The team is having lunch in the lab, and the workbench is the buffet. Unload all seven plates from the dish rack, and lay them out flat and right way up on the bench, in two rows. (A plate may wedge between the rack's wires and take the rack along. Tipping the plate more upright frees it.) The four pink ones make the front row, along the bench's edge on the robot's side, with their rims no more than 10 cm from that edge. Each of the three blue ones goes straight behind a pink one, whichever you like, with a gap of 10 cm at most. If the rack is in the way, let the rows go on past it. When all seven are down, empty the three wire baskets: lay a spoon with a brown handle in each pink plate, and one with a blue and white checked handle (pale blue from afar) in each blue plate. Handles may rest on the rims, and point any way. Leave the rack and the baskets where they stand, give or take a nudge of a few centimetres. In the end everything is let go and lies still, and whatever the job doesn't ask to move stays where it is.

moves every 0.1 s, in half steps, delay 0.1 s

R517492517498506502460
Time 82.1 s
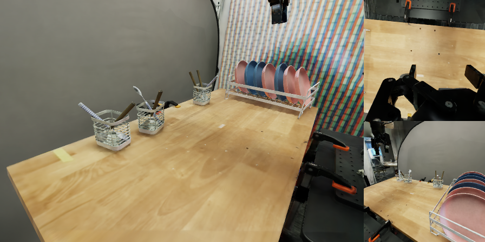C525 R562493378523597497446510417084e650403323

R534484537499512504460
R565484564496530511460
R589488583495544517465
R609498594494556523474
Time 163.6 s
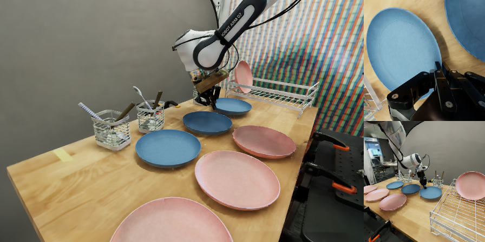C525 R539576447546587518418550470005e591449380

R486510500494492501496
R488510500494492501496
R488510498494492501496
R488510498494492501518
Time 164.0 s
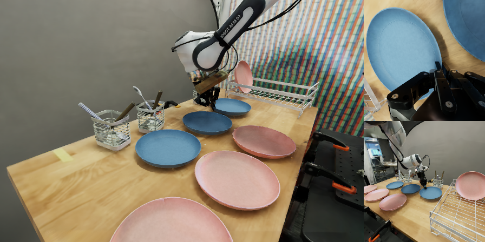C525 R539576448546587518418550470005e591450380

R488512498494492501518
R486510498494492501516
R488510498496494501507
R491510497
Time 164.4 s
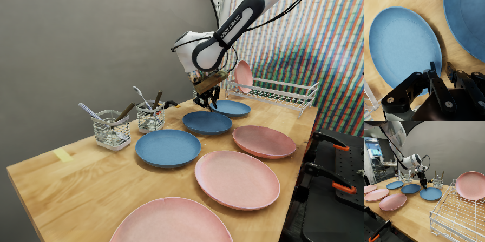C525 R538577448546587518419549468022e590451380

R495508497
R498504498
hold
hold
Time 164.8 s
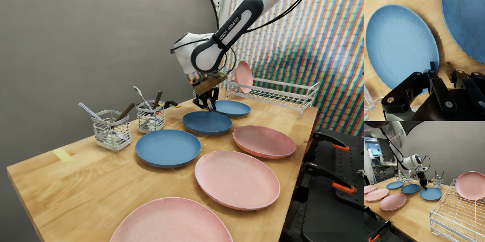C525 R537578448546587518420549466022e590452380

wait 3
R490476491
R482452489499502504500
R473412486500508510500
R473376484500514514500
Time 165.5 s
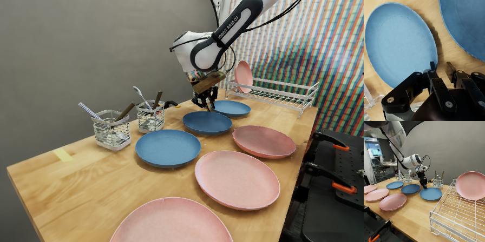C525 R534575448543588518418547467022e591449379

R482338489502522524514
R496316490505528530514
R527310502506534536511
R552314510505538540500
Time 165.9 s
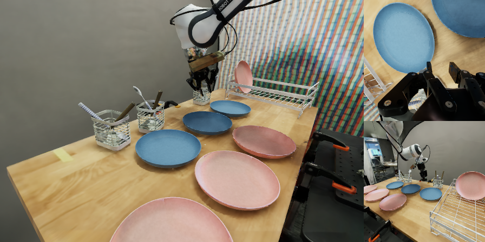C525 R528551451532593517409535478037e597438376

R579332524505540544500
R597346533507540543500
R614366542507540543500
R623382547507540543500
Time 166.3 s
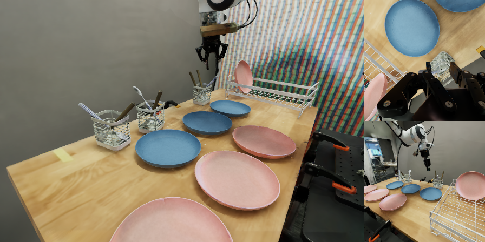C525 R538525462512598516401513497037e611423371

R630400554507538543500
R637410559507536543500
R640424564507536543500
R641432568507536541500
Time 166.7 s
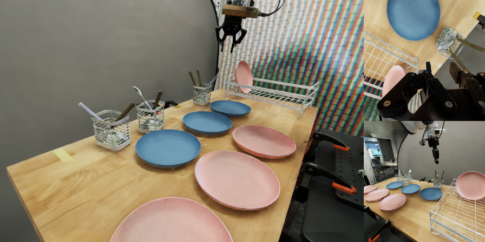C525 R556509476492598520402489517037e624414367

R640442572507534541500
R634450577507534541500
R630466586507534543500
R625478595507534543500
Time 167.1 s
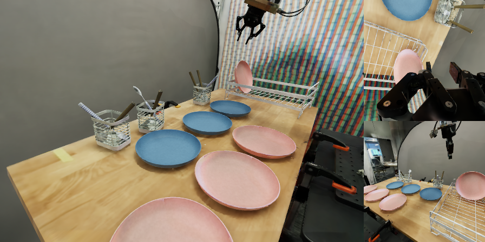C525 R577500492474593528412466534037e633412366

R608508604507534543500
R592536615505534542500
R553574613505532540500
R522600612504528538500
